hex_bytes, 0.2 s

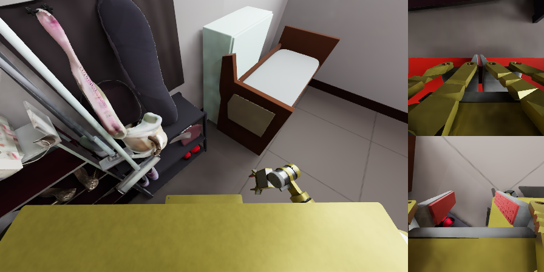R 295 885 237, -16 98 13, -2 13 -99, 70. L -506 1126 -72, -27 91 32, 77 1 64, 0. Base. Camera 597, 0 83 55, 100 0 0

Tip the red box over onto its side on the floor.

80080080080080080022D801803805800800800FFF800800800
